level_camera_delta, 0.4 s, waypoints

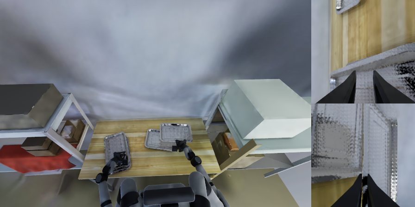R 192 1068 517, -45 49 75, 4 -83 56, 6. L -273 1090 412, 46 53 72, 2 80 -60, 22. Camera 1164, 0 73 68, 100 0 0

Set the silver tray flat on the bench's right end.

R543499499500553499494 L446506398463476485501
